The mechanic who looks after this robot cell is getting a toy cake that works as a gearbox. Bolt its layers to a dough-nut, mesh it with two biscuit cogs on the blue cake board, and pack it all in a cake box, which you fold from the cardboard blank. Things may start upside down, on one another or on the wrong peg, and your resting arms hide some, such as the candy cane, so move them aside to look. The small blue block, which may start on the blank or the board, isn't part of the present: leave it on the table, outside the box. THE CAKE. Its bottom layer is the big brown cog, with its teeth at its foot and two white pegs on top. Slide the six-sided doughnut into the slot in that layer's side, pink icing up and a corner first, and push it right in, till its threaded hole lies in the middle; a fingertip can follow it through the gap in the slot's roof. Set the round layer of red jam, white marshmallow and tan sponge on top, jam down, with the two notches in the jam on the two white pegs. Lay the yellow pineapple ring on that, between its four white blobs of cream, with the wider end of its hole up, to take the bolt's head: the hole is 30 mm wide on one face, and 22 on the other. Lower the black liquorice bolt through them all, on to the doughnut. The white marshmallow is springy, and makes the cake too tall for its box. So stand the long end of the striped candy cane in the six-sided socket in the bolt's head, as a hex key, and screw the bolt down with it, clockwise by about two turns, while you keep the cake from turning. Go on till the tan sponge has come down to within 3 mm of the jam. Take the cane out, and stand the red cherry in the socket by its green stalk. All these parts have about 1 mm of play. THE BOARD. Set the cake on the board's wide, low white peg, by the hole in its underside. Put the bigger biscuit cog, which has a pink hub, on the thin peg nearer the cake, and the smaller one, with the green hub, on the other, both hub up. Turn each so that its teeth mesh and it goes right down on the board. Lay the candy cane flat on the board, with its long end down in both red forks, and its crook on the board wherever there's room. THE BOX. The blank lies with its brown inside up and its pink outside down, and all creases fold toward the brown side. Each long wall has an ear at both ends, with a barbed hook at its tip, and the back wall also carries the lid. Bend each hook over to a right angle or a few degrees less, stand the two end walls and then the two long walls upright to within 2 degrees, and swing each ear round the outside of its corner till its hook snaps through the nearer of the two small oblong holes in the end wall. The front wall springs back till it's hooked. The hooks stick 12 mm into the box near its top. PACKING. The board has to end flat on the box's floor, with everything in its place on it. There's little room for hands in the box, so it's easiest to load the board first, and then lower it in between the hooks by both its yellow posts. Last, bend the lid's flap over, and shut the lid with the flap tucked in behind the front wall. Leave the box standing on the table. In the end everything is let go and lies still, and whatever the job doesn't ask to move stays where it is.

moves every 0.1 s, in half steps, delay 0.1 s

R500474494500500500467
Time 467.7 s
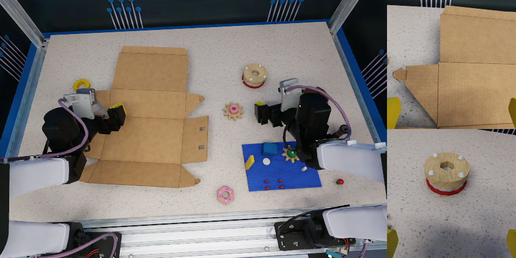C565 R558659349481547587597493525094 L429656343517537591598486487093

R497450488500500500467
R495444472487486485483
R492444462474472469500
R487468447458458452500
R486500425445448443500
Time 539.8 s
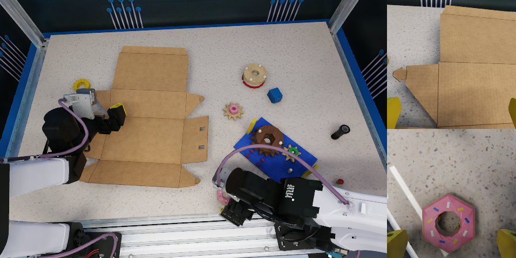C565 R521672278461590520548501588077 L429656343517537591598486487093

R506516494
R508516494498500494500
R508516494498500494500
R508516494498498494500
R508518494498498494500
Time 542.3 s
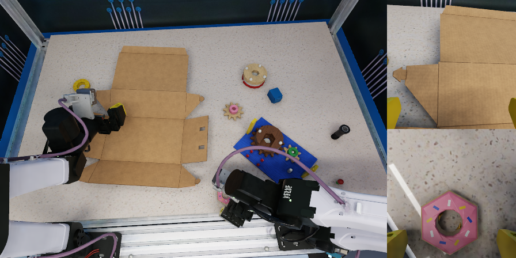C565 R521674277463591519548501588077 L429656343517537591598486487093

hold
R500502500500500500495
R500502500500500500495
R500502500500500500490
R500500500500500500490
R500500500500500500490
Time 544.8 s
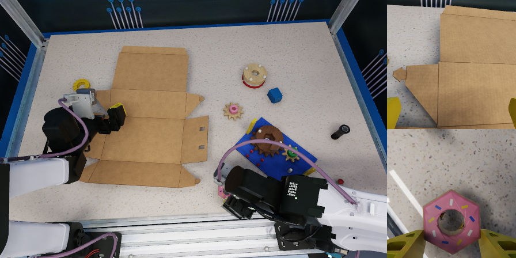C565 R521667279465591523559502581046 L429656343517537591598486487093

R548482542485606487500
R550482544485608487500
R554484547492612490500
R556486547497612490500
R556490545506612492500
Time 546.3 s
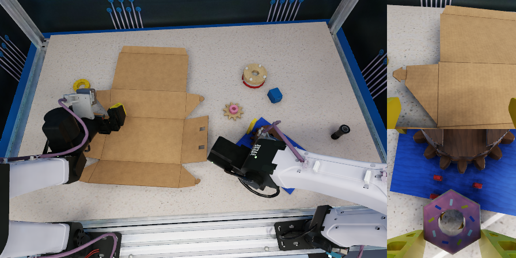C565 R536668299518592534584504446046 L429656343517537591598486487093

R524498509499504490500
R522498505499500490500
R520498503499500490500
R522498503499500488500
R522498503499500488500
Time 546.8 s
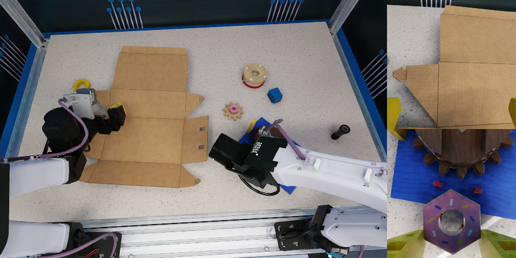C565 R537668300518592534583504445046 L429656343517537591598486487093

R522498503499500488500
R522498503499500488500
R528498503499500486500
R534496504499500482500
R534496502499500482500
R532498502497500482500
R526498501497500488500
R518498499498500492500
R518498499498500492500
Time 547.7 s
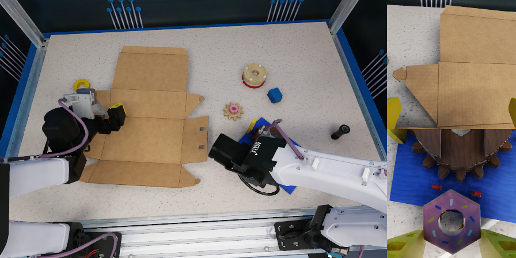C565 R537668300519592535583504445046 L429656343517537591598486487093

R518498499498502492500
R520498499498500492500
R520498499498502492500
R520498499498500492500
R520498497498500492500
R520498497498500492500
R520498497497502490500
R526496497495502488500
R532496496495502484500
R530496496495502484500
R530496496495502486500
R526496497495502488500
R520496497498500492500
R520496499498500492500
R520496499498502492500
R520496499498500492500
R520496499498500492500
R520496497498502492500
R520496497498500492500
R520496499498500492500
R520496499498500492500
R520496497498500492500
R520496497498502492500
R520496499498502492500
R520496499498500492500
R520496497498500492500
R520496499498500492500
R520496499498502492500
R520496497498500492500
R520496499498500492500
R520496499498502492500
R520496497498502492500
R520496497498500492500
R520496497498500492500
R520496499498500492500
R520496499498502492500
R520496497498500492500
R520496497498500492500
R520496499498502492500
R520496499498502492500
R520496497498500492500
R520496497498500492500
R520496497498502492500
R520496499498502492500
R520496499498500492500
R520496499498500492500
R520496497498500492500
R520496497498500492500
R520496497498502492500
R520496499498502492500
R520496499498500492500
R524498505498502492500
R529498511498504492500
R533498516500506492500
R535500518500504492500
R529500513499502490500
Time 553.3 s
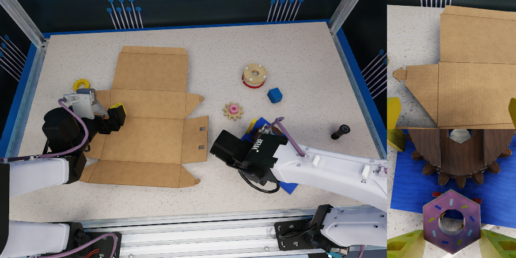C565 R538668302519592535582505443046 L429656343517537591598486487093

R526498507497500490500
R522498503497500490500
R522498503497500490500
R522498501497500490500
R520498501497500490500
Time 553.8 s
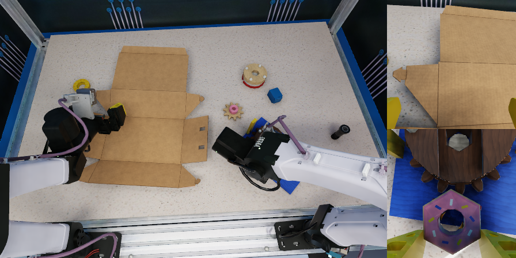C565 R539669303520592535582505442046 L429656343517537591598486487093

R520498501497500490500
R520498501497500490500
R526496501497500488500
R532496502497500484500
R530496500497500484500
R528496499497500486500
R520496497497500490500
R514498495498500494500
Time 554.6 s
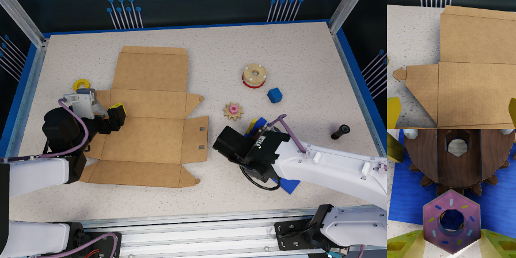C565 R540668304521591536582504442046 L429656343517537591598486487093

R514498495498500494500
R514498495498500494500
R514498495498500494500
R514498495498500494500
R514498495498500494500
R514498495498500494500
R514498495498500494500
R512498497
R508498500
R504498500
hold
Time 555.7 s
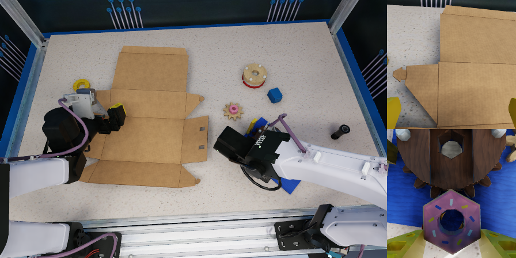C565 R541668303523591535582501442046 L429656343517537591598486487093

hold
hold
R504498508
R509498514
R511498517
R509498520
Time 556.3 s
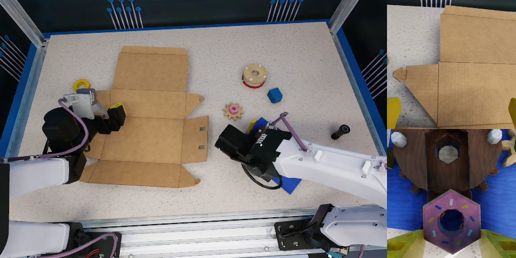C565 R543668304524591534581500442046 L429656343517537591598486487093

R503498518
R501498518
R499498520502498504500
R499498520504498506500
R495498518504498506500
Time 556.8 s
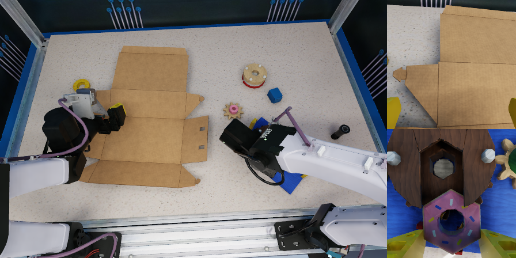C565 R546668306526591533582498442046 L429656343517537591598486487093

R491498514504500508500
R489498513504500508500
R489498511504500508500
R489498511504500508500
R489498511504500508500
R489498511504500508500
R489498511504500508500
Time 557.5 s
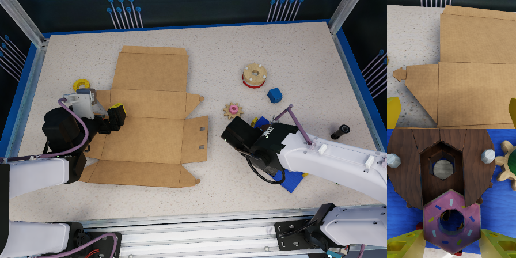C565 R546668307526591533582497443046 L429656343517537591598486487093

R489498511504500508500
R488498507504500506500
R490498503
R492498500
R494498500
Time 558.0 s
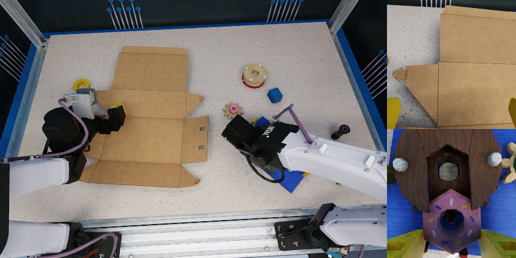C565 R546668308525591534582500443046 L429656343517537591598486487093

R494498500
R494498500
R494498500
R494498500
R494498500
R494498500
R494500500
R496500498
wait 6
R502500506
R507502512
R507502516
R509502518
R511502517
R511502517
R509502516
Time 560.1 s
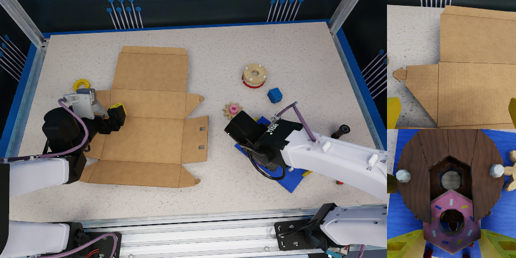C565 R547668311524591535581501442046 L429656343517537591598486487093

R505502510
R500502506
R500502504
R500502504
R500502504
R502502504
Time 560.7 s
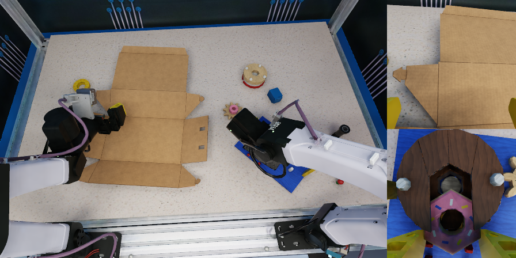C565 R547668311524591535581501442046 L429656343517537591598486487093

R500502504
R500502504
hold
hold
R500502502498500500525
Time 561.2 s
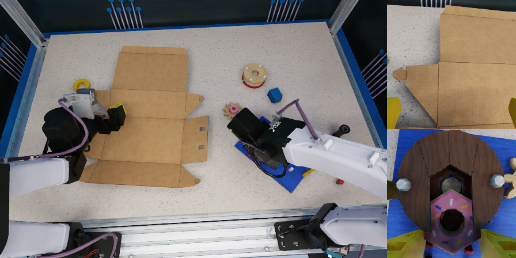C565 R548668312524591535582501443046 L429656343517537591598486487093

R500502502498500500525
R500502502498500500515
hold
hold
hold
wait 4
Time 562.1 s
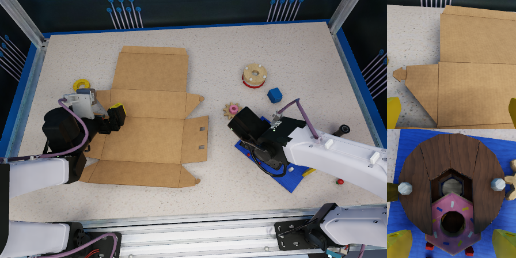C565 R548668312523591535582501443069 L429656343517537591598486487093

R494500490
R489500481498498500500
R485498475498496498500
R489498477
R493498474
R497498474
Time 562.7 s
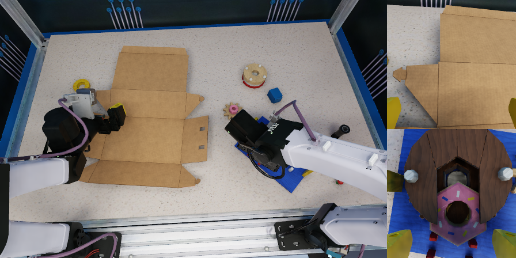C565 R546668311522591535583502444069 L429656343517537591598486487093

R496496470498500498500
R496496470498498498500
R498496470
R503496474
R505496476
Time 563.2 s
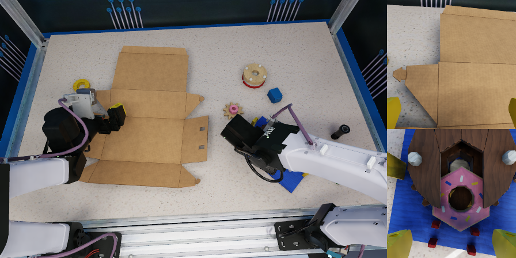C565 R543668309521591535584502446069 L429656343517537591598486487093

R509496480
R509496482
R509496482
R509494482
R509494482
R509494482
R509496482
R507494484
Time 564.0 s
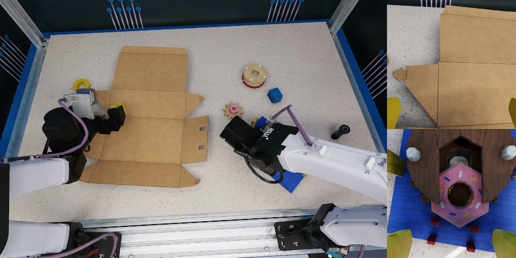C565 R543668308521591535584502445069 L429656343517537591598486487093

R507496486
R509500488
R507500488
R507500488
R507500488
R507500488
R507500488
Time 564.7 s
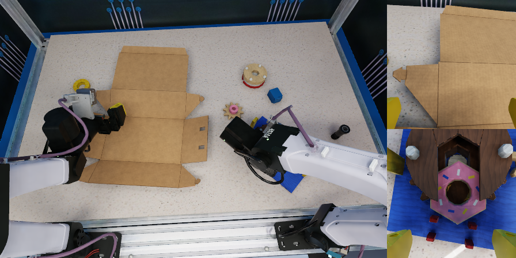C565 R543668307521591535584502445069 L429656343517537591598486487093

R507500490
R508500492
R506500496
R504500498
R504500498500500498460
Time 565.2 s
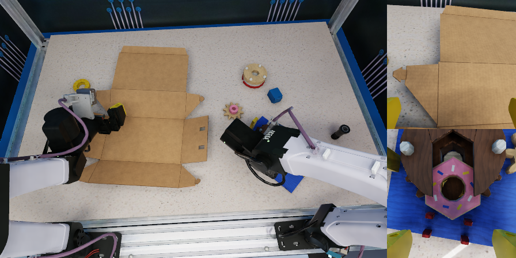C565 R544667306522591535583501445069 L429656343517537591598486487093

R504500498500500498460
R504500498500500498460
R502500500500500498470
R502500500500500498479
hold
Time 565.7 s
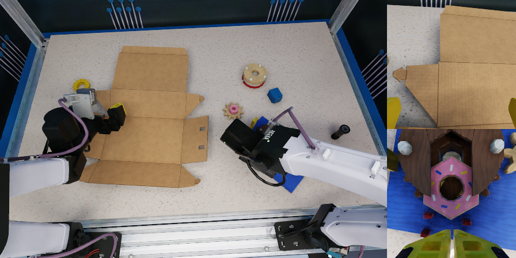C565 R544668306522591534583501445001 L429656343517537591598486487093

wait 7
R509500512
R515500523
R520500533
R520500537
R512500535
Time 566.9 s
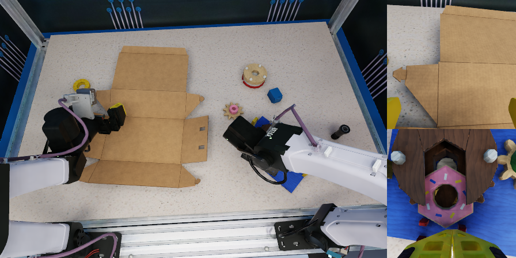C565 R546668307523591533583499444000 L429656343517537591598486487093

R506500534502496504500
R502500534504496504500
R502500534504496504500
R500500534504496506500
R500500536504496506500
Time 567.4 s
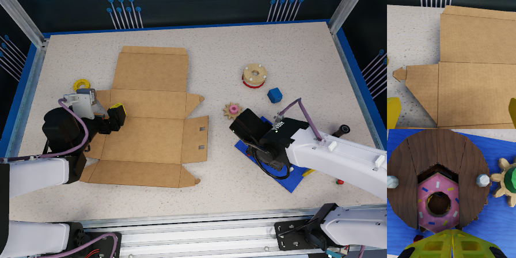C565 R550667310525591532583497445000 L429656343517537591598486487093

R498502534504498506500
R494500530504498506500
R491500526504498506500
R491500524504498506500
R489502525504498506500
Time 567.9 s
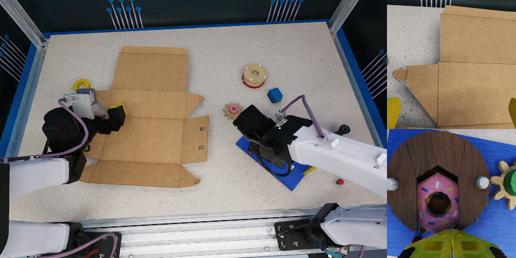C565 R551667311525591532584497445000 L429656343517537591598486487093

R489502525504500506500
R491502522504500506500
R491500522504500506500
R491500522504500506500
R488500531506500508500
R482500539508500510500
R484500539508500510500
R484500537506500510500
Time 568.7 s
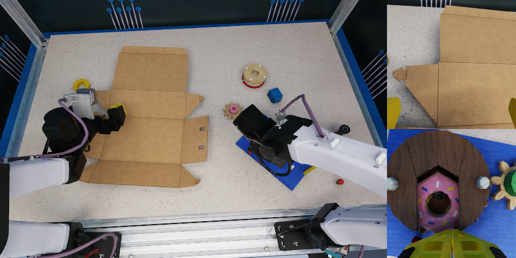C565 R551668312525591532584496446000 L429656343517537591598486487093

R487500527506500508500
R491500516504500506500
R491500516504500506500
R491500516504500506500
R489500517504500506500
R489500519504500506500
R491500516504500506500
R491500516504500506500
R491500516504500506500
R491500516504500506500
R491500516504500506500
R491500514502500506500
R493500512
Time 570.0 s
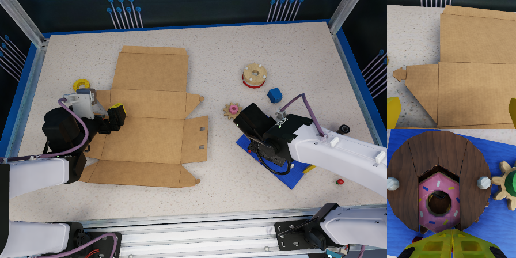C565 R551668313524591533584498445000 L429656343517537591598486487093

R492500508
R492500506
R494500506
R494500506
R494500506
R494500506
R494500506
R494500504
R494500502
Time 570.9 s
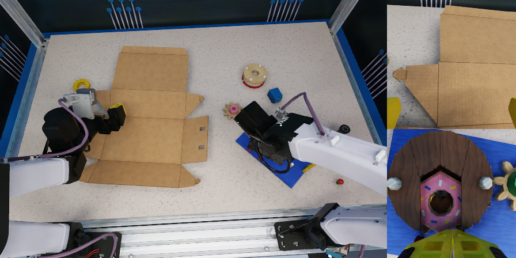C565 R551668314523591534584499445000 L429656343517537591598486487093

R494500502
R496500502
R496500500
R496500500
R496500500
R498500506
R503500510
R503500510
R505500512
R509500512
R511500515
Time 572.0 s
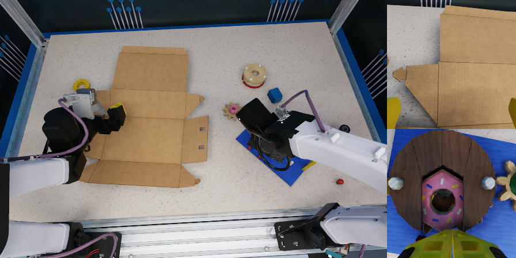C565 R551668316522592534584500445000 L429656343517537591598486487093

R513500515
R508498510
R506496506
R504496502
R504496502
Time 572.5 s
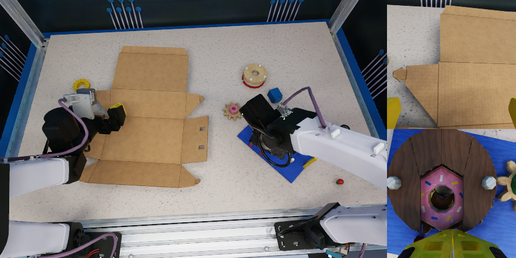C565 R552668318521592533584500446000 L429656343517537591598486487093

R504496502
R504496502
R504496502
R504496500
R504496500
R504496500
R504496500
R504496500
R504496500
R504498498
R504498498
R504498498
R506498502
R510500507
R510500509
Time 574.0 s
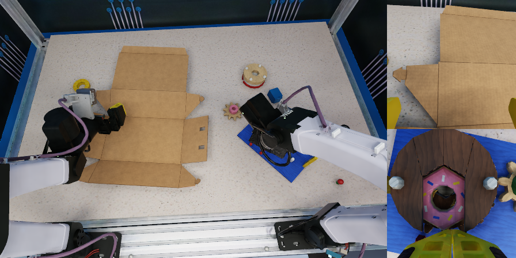C565 R552668319521592534584501446000 L429656343517537591598486487093

R513500511
R513502511
R510504509
R506506504
R504508498
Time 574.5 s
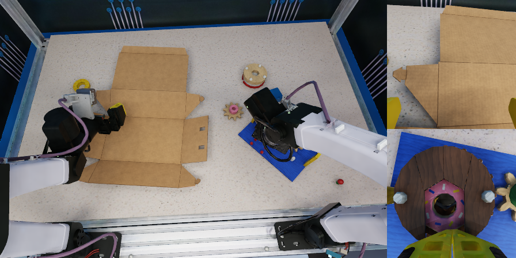C565 R554667321522591534584501445000 L429656343517537591598486487093

R502508496
R502508496
R502508496
R502508496
R502508496
R502508496
R506506500
R508506504
R510504509
R513504511
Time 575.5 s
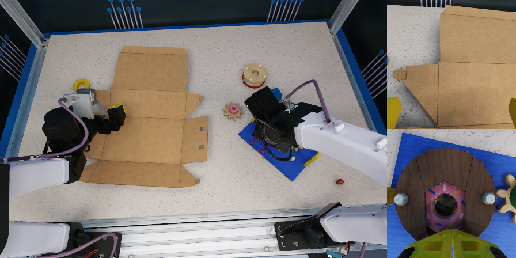C565 R554667322522591535584500446000 L429656343517537591598486487093

R510504505
R506506502
R504506498
R502506496
R502506496
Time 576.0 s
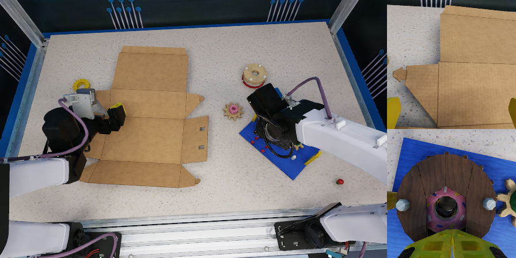C565 R555667324522591535584500446000 L429656343517537591598486487093

R502506496
R502506496
R502506496
R504500496500500500500
R502496496502500502500
R498496492502498502500
R491496486502494502500
R487498481502492502500
R483500477500490500500
R487508479498492498500
R489512481496492498500
R495512484496494498500
R497510488496496498500
R499510490496498498500
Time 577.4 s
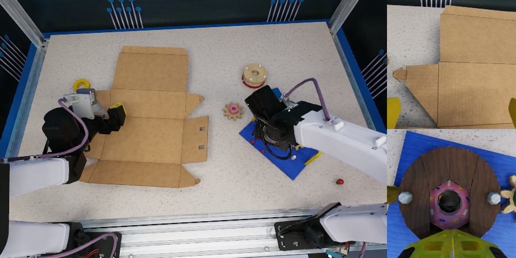C565 R554667323522591535585500448000 L429656343517537591598486487093

R502510494496500498500
R504508498
R502508498498502498500
R504508500
R502508500
R502508498
R502508498
